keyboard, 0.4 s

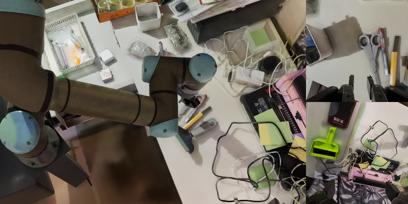R 326 938 26, 35 88 32, -65 -1 76, 88. L 88 1267 441, -14 99 7, 66 14 -74, 25. Camera 1371, 0 95 32, 100 0 0

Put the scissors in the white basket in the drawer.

L> d10 f34 s21 k2 q9 l6 x1
